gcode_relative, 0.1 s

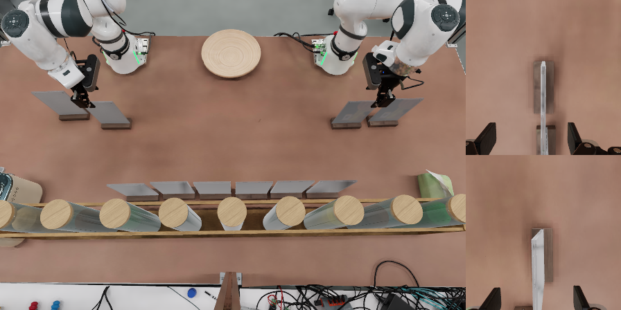R 341 -508 233, -3 3 -100, 100 2 -3, 75. L 339 532 239, -1 -1 -100, -100 -3 1, 75. Camera 874 19 1046, -35 0 -94, -1 100 0

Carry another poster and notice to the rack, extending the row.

T1 G91 G1 X0.1 Y-0.5 Z0.0 A0.1 B-0.1 C-0.1 S75.1
T2 G91 G1 X0.1 Y0.3 Z-0.1 A0.0 B0.0 C0.0 S74.8
